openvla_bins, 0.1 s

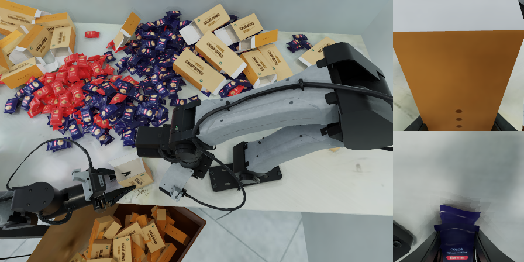R -14 96 583, 1 39 92, -88 -44 19, 29. L -179 129 554, 89 -25 37, 39 84 -39, 40. Camera 599, 0 -43 -90

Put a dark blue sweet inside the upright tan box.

124 123 119 126 127 135 60 125 126 125 124 127 123 99
